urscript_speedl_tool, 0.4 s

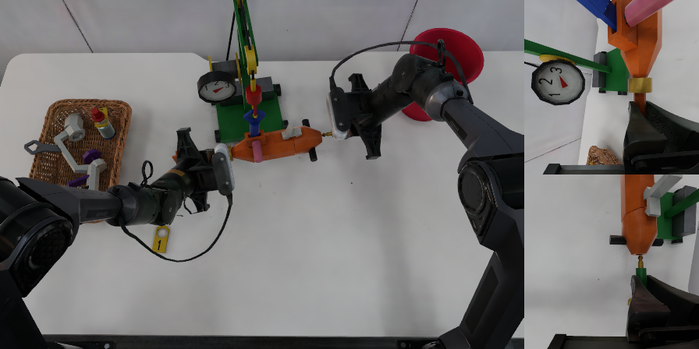R 153 722 438, -35 93 13, -15 -19 97, 14. L -120 754 394, 28 63 72, 17 71 -69, 16. Camera 853, -1 90 43, 100 2 0

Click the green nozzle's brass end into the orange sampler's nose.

speedl(in_tool([0.017, -0.005, 0.009, 0.00, 0.00, 0.00]), a=5) # right
rq_move(255) # right
speedl(in_tool([0.000, 0.000, 0.000, 0.00, 0.00, 0.00]), a=5) # left
rq_move(255) # left
